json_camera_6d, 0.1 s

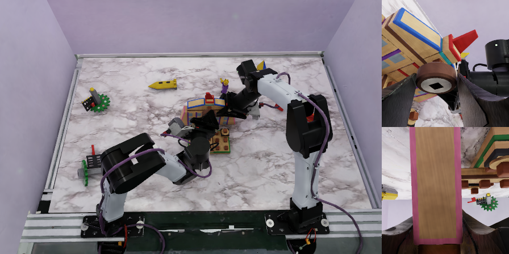R 100 -59 1036, -51 44 74, 2 86 -50, 31. L 53 -38 953, -4 -87 49, 50 -45 -74, 51. Camera 944, 0 -50 -87
{"right": {"position": [0.100, -0.059, 1.036], "rotation": [0.859, 0.241, 0.452, 0.021, 0.864, -0.502], "gripper": 0.031}, "left": {"position": [0.053, -0.038, 0.953], "rotation": [-0.864, -0.219, -0.453, 0.502, -0.445, -0.741], "gripper": 0.051}}

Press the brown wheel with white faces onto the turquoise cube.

{"right": {"position": [0.100, -0.059, 1.036], "rotation": [0.859, 0.241, 0.453, 0.022, 0.865, -0.501], "gripper": 0.000}, "left": {"position": [0.056, -0.044, 0.957], "rotation": [-0.864, -0.232, -0.447, 0.503, -0.442, -0.743], "gripper": 0.011}}
